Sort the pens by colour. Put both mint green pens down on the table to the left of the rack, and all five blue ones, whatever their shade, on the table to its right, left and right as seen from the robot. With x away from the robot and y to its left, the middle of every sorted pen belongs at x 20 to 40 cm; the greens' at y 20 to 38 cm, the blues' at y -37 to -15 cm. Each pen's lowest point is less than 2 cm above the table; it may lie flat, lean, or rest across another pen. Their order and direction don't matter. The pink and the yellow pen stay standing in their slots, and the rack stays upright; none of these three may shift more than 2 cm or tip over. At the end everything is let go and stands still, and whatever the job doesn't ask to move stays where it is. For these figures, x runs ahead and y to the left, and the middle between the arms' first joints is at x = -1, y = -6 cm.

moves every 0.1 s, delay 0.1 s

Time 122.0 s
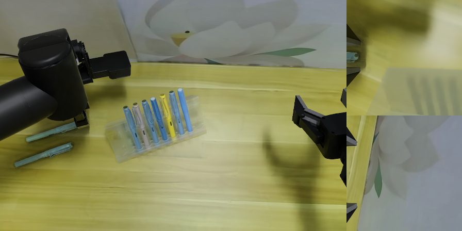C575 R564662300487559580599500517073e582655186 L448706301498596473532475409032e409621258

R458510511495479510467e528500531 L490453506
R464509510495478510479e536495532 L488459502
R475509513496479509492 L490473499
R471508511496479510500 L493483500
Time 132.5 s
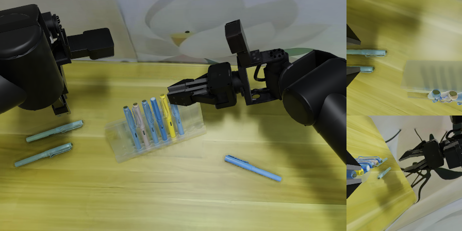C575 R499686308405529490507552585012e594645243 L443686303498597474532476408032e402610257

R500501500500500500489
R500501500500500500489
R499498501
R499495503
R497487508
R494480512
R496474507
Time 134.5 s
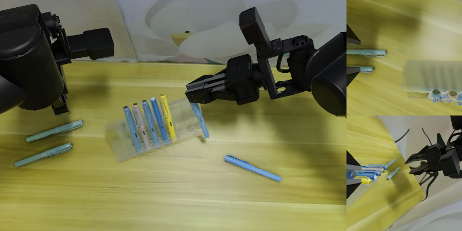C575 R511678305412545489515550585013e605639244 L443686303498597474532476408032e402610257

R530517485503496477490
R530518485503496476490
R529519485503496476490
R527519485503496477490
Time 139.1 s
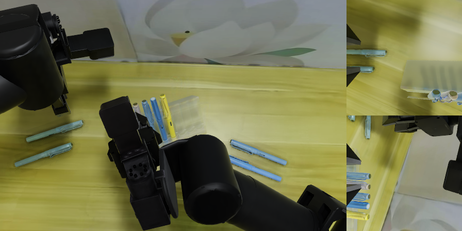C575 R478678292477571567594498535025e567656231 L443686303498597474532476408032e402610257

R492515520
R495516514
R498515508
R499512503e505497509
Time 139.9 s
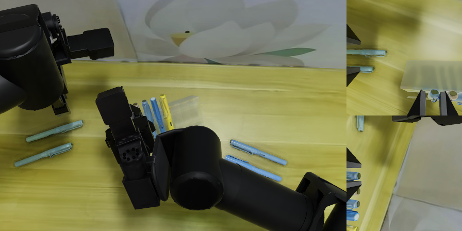C575 R476688299478571567594497534019e567655236 L443686303498597474532476408032e402610257

hold
R499499500500500500481
R500499500500500500481
R500499500500500500489
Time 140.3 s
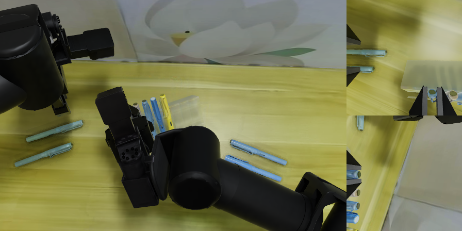C575 R475689299478571567594497534013e566655236 L443686303498597474532476408032e402610257

R500500500500500500489
R500500500500500500489
R500496500
R500493500
R497486505e499495513
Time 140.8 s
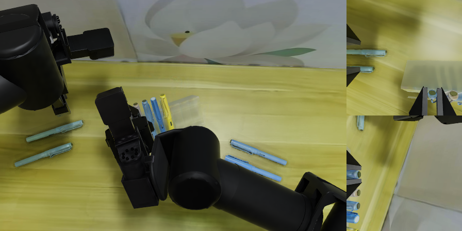C575 R476688299478571567594496534013e566654236 L443686303498597474532476408032e402610257

R495481511e496492518
R497475507
R500474499
R500479495
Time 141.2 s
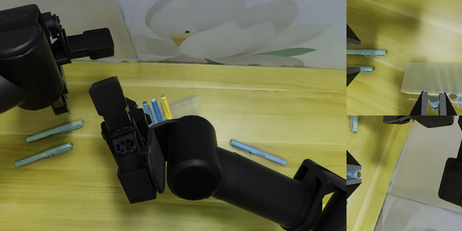C575 R475681301479571567594496534013e565653240 L443686303498597474532476408032e402610257

R501485495
R501493496
R500497498
Re503498503
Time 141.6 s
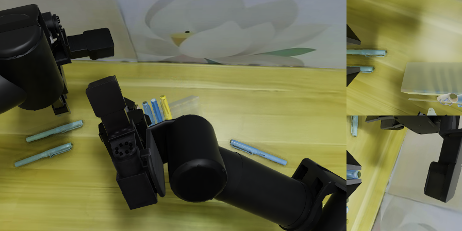C575 R475676299478571567594496534013e565652241 L443686303498597474532476408032e402610257

Re503498504
hold
hold
hold
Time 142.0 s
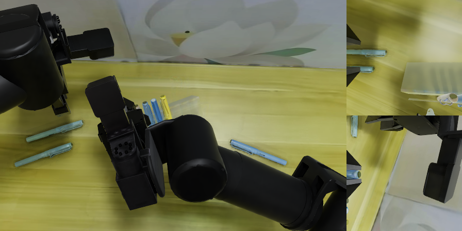C575 R475676299478571567594497534013e566652242 L443686303498597474532476408032e402610257

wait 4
R508500502
R515500503500499500490
R532504505497493496490
R545507505493488493490
R552507509493486491490
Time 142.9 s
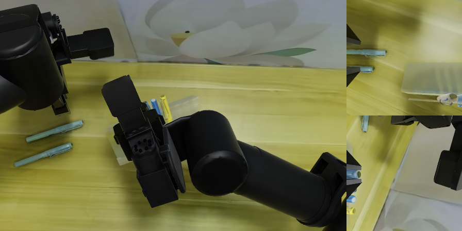C575 R483678298475575562591495542013e574651243 L443686303498597474532476408032e402610257

R549508507492483491490
R547510505491482490490
R548511505491483489490
R547513504491482489490
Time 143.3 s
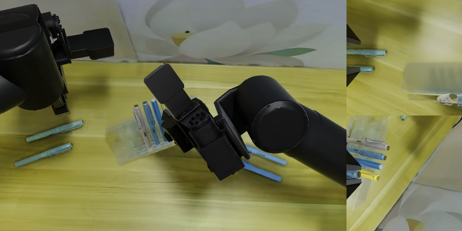C575 R502683297472586543576493565013e590642250 L443686303498597474532476408032e402610257

R547514503491482490490
R546516502491482490490e525466520
R545518501491483489490e523464520
R547521501492483488490
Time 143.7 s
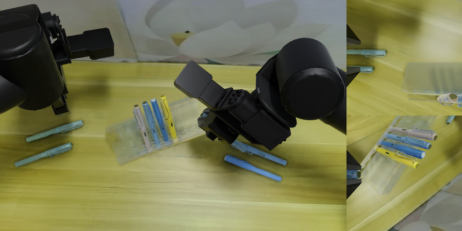C575 R520690296474594521555496584013e601631256 L443686303498597474532476408032e402610257

R546524499492483489490
R535528498495488493490
R524530500498494496490
R511532498498497498490e502493503
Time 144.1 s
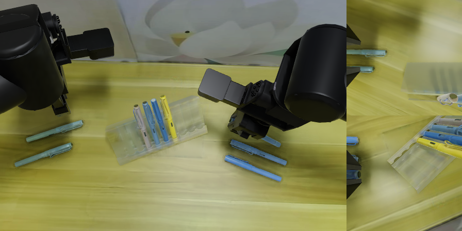C575 R535700295482598507537500593013e607621260 L443686303498597474532476408032e402610257

R502532501e494500504
R500525501
R500518498
R500508498500500499521
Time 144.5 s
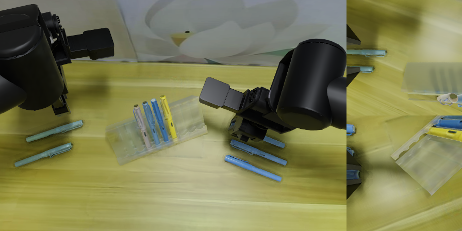C575 R536710296483598506536500593013e607620261 L443686303498597474532476408032e402610257

R501502497500500499521
R500500498499500500517
R499500499499500500505
hold
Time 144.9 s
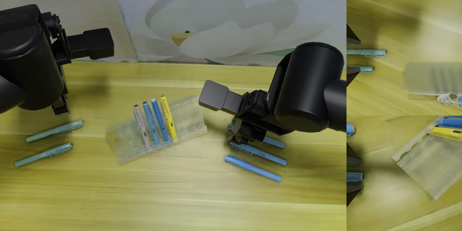C575 R537712295484598506536500593032e606621261 L443686303498597474532476408032e402610257

hold
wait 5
R500490500
R500481499
R490465501504506505500
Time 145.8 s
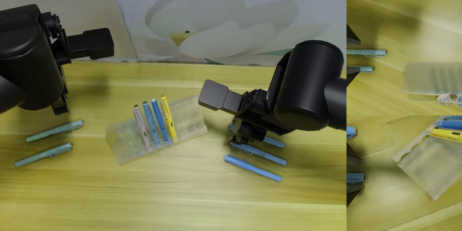C575 R536709294484599505536501593033e606621261 L443686303498597474532476408032e402610257

R483454502506513509500
R477458500507517512500
R476468501509520513500e512510482
R474476498508521514500e511510482
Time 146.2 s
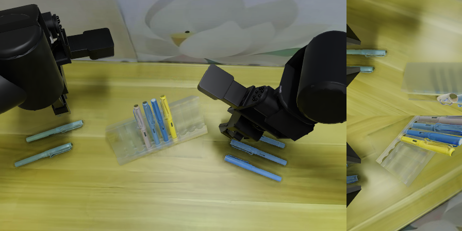C575 R529693296475595520553497585033e609624256 L443686303498597474532476408032e402610257

R475478499508520513500
R471481496508519514500
R469482496508520514500
R467485495507520514500
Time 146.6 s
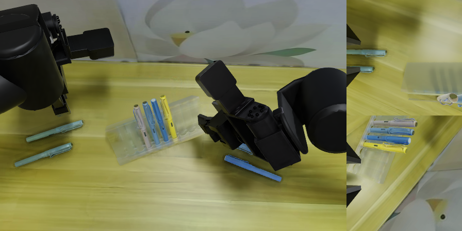C575 R518683297467585542577498564033e610630249 L443686303498597474532476408032e402610257

R464486495507519514500
R461490494506516512500
R458492493505513511500e462534480
R466497493502507506500e468525486
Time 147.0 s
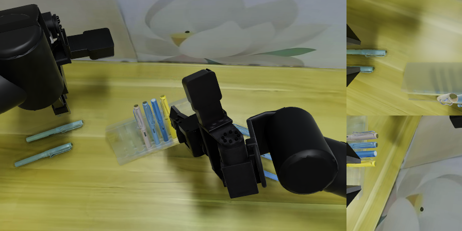C575 R504677298467572561591506542033e602641242 L443686303498597474532476408032e402610257

R478501495500503503500
R491500501
R497501498
hold
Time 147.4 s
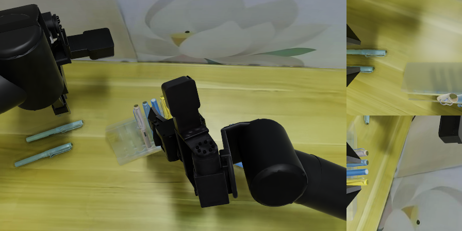C575 R496677297467570563592509538033e594647239 L443686303498597474532476408032e402610257

hold
R496504504500499500481
R493507509500499500481
R490512512500499500487
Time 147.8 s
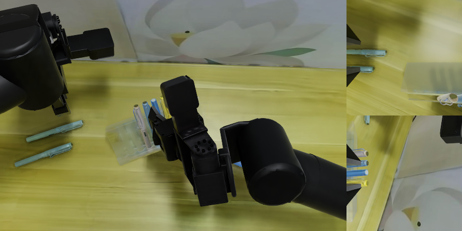C575 R495678298467570563592509538022e593648240 L443686303498597474532476408032e402610257

R488517512
R492518508
R496516503
R498512500
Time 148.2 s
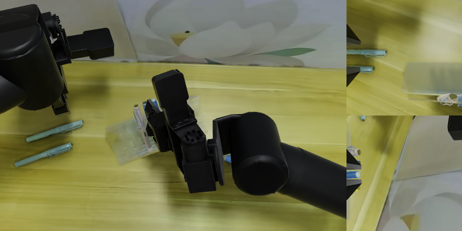C575 R492684303466570563592509539015e590648241 L443686303498597474532476408032e402610257

R499509499
R503504501
R508502503
R504505504
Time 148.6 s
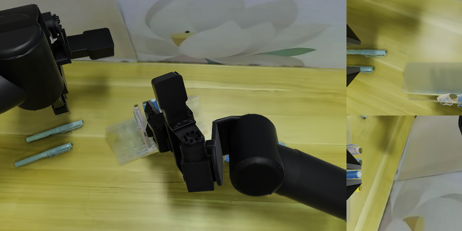C575 R492687303466570563591510539015e590648241 L443686303498597474532476408032e402610257

R498508504
R497506502
R498503499
R499501500500499499486
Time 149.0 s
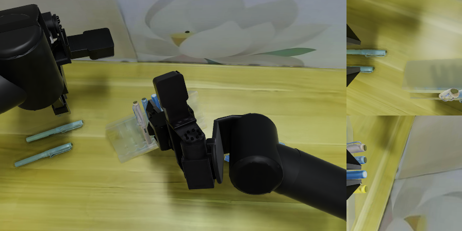C575 R492689304466570563592509539015e590648241 L443686303498597474532476408032e402610257

R499500499500499500486
R500500500500500500489e498502497
R500500499500500500490
R500500499500500500490
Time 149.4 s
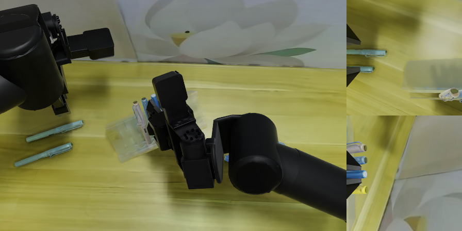C575 R492689304466570563592509539012e590649241 L443686303498597474532476408032e402610257

R499497501
R498494503
R497487509
R496481513
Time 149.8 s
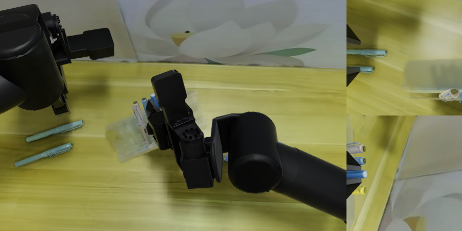C575 R491688304466571562592509539012e589649241 L443686303498597474532476408032e402610257

R498475509
R501473501
R502478496
R503484495
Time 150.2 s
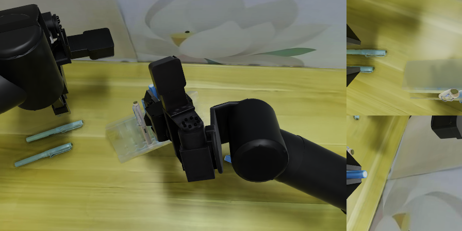C575 R491679306467571562592509539012e588647244 L443686303498597474532476408032e402610257

R503493496
R501498499
hold
hold
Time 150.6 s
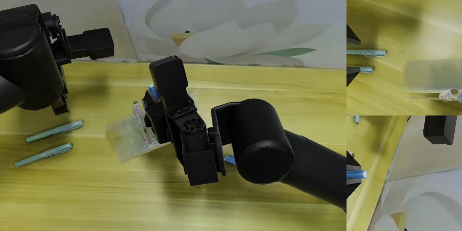C575 R491676305466570563591509539012e589647244 L443686303498597474532476408032e402610257

hold
R510500501499499499490
R518499501
R533501503497492495490
R543505501494484490490
R550507508494483487490
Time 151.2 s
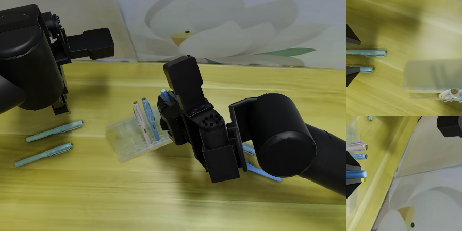C575 R500678303464576555588507548012e596643245 L443686303498597474532476408032e402610257

R545508506494482487490
R543512505493481486490e516474516
R542514504493481486490e511475517
R540515504493481487490
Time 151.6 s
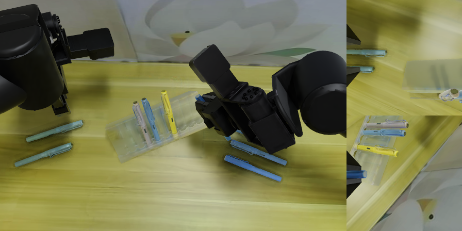C575 R518683302466587534571500571012e607631252 L443686303498597474532476408032e402610257

R542518503493481486490
R540522501492481486490
R538524501492481485490e504464522
R532531501494485488490e502470517
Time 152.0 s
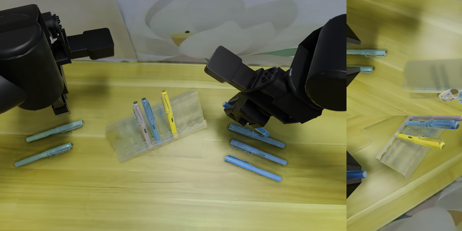C575 R533692301475596514548500588012e609621258 L443686303498597474532476408032e402610257

R529537504497489491490
R516538500498495495490
R503535500
R496527499
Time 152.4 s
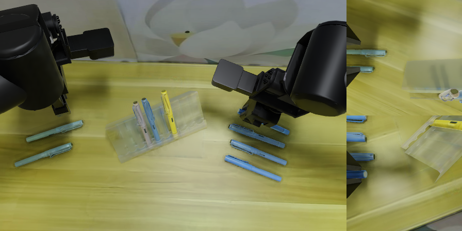C575 R542705303484598507536499593011e609615262 L443686303498597474532476408032e402610257

R498520497
R499508498499499500525
R500501498499499500525
R499501498500500500520
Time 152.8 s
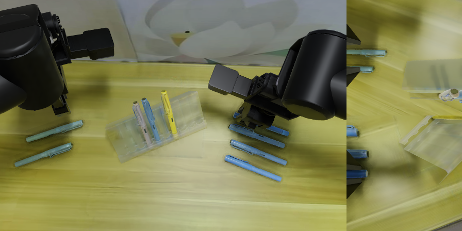C575 R541711302484598506536500593020e607618262 L443686303498597474532476408032e402610257

R499500500500500500506
hold
hold
hold
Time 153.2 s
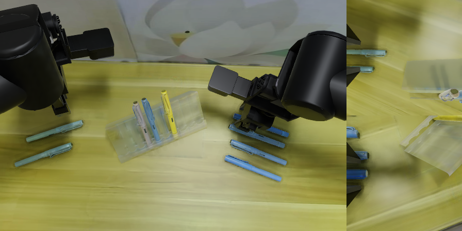C575 R541711302484599506536500593033e607618262 L443686303498597474532476408032e402610257

hold
R500491499
R500483499
R489465500501504505500
R479452501503508509500
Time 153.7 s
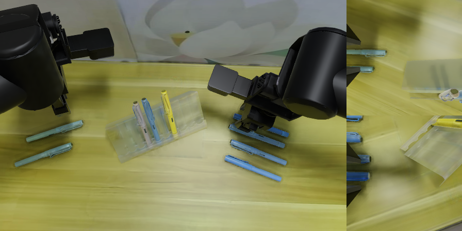C575 R540707301483598505536501593033e608617262 L443686303498597474532476408032e402610257

R471454502504512514500
R468462500504515518500
R467470498504516520500
R466473497504516520500
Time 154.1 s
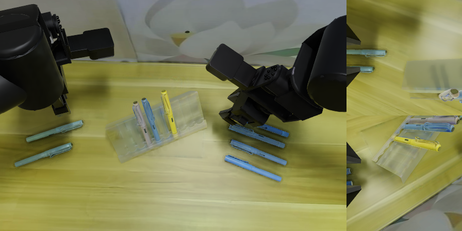C575 R528689302466592516552504585033e612620257 L443686303498597474532476408032e402610257

R464477496503516519500
R462480496503516519500
R460483495503516519500
R457485493502516519500
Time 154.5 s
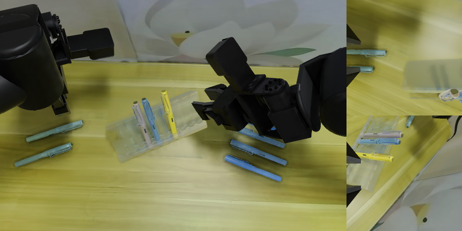C575 R513680303448579534569515571033e613628249 L443686303498597474532476408032e402610257

R456489493501512515500
R456493493501509511500
R467495496501505506500
R479500495
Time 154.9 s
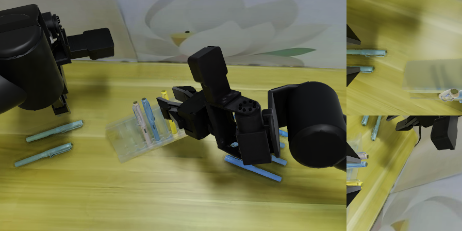C575 R496675302441567546576526560033e606638244 L443686303498597474532476408032e402610257

R491500500
R497500500e496504497
Re499503496
hold
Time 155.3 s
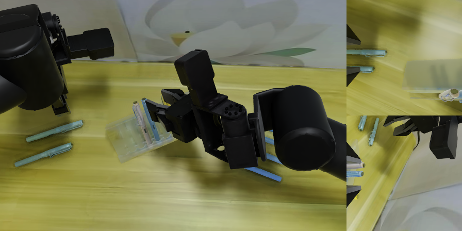C575 R493675301441566546576526560033e602640244 L443686303498597474532476408032e402610257

hold
hold
R496505502500500501487
R491511504500500500487
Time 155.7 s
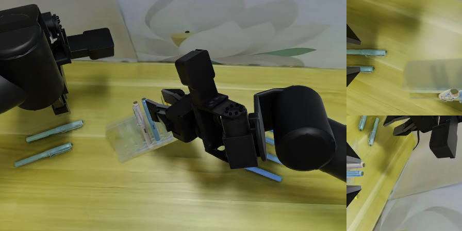C575 R492675302441566546576526560031e601641244 L443686303498597474532476408032e402610257

R488518504499500500491
R486521504
R490520503
R493518499
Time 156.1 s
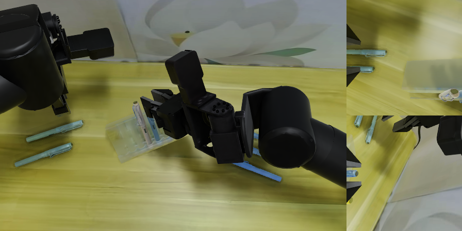C575 R488682304440566546576527560021e597643245 L443686303498597474532476408032e402610257

R496514497
R498510497
R487500488
R476493479
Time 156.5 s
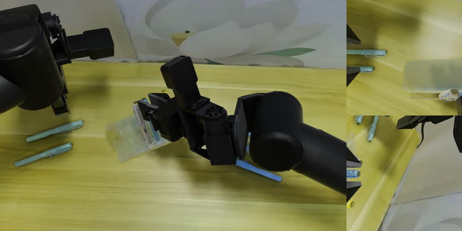C575 R486687304441566546576526559021e595644244 L443686303498597474532476408032e402610257

R491501493e493507494
R516514515e509499495
R522514520
R510506508
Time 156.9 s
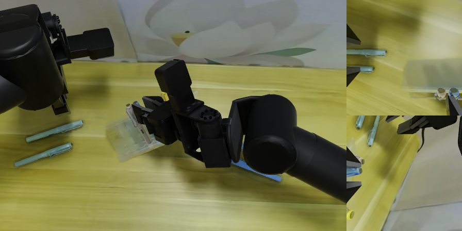C575 R484687303439565545574528561021e593646243 L443686303498597474532476408032e402610257

R505505502500501499480
R505505501500501499480
R505506501500501498489
R503505499
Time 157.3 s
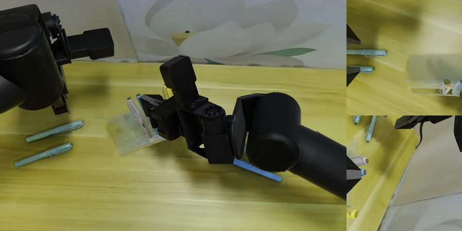C575 R486688305439565546575528560000e594646242 L443686303498597474532476408032e402610257

R501502499
R501502499
R502499499
R502496498
R500488503
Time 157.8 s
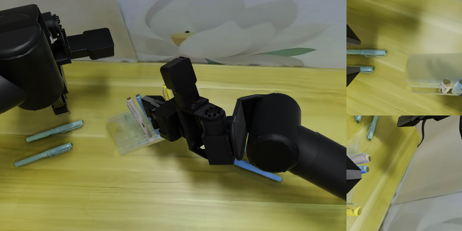C575 R486688304440566546576527560000e594646243 L443686303498597474532476408032e402610257

R498481510
R499474509
R500471501
R501477496
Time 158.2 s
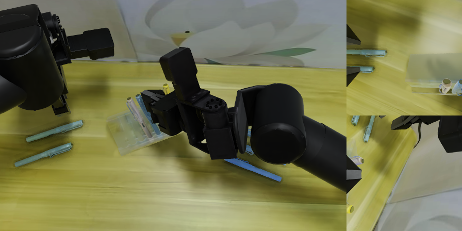C575 R486682305441566546576527559000e594644245 L443686303498597474532476408032e402610257

R503484496
R503492497
R501497500
hold
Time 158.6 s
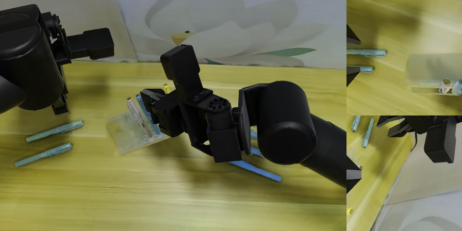C575 R487676304440566546576527560000e595644245 L443686303498597474532476408032e402610257

hold
R501499501500497501533
R502498501501495501533
R505498504502490502526
R504498503503484503508
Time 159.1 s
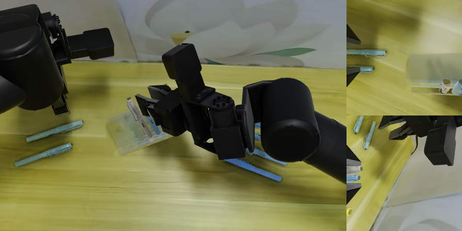C575 R487676304436564542571528565029e597642246 L443686303498597474532476408032e402610257

R507499506503485502500
R505498505502487502500
R504498504502491502500
R504499504502495501500
